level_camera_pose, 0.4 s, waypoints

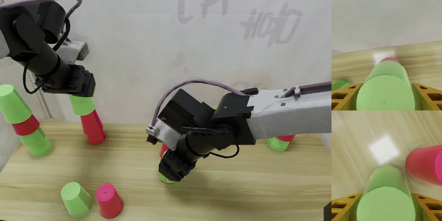R 26 464 280, -36 91 22, 50 -1 87, 47. L -216 338 404, 6 88 48, 99 1 -14, 47. Camera 544, 2 71 71, 100 -2 0
R507616320464591522550499587047 L446584351506588548599501486047

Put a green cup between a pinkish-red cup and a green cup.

R508619319466592520550499587037 L446583352506587550599501486037
